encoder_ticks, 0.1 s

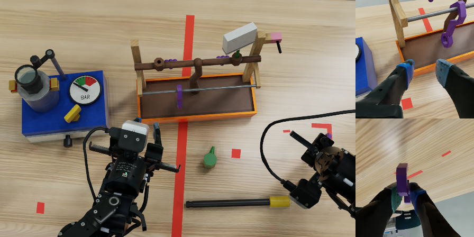R joints 30 57 -71 78 -68 32 5, 300 -285 56, 46 -10 -88, 51 85 17, 7. L joints 3 -20 42 85 -22 28 -1, 317 59 110, 91 -17 -38, -19 -98 -2, 27. Camera 54 -15 910, 33 2 -94, 6 -100 0
2386,2696,1241,2939,1272,2408,2104,7,2088,1825,2528,3020,1793,2361,2041,27

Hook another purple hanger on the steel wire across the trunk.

2359,2690,1296,2958,1368,2416,2074,0,2093,1826,2525,3021,1787,2354,2034,28
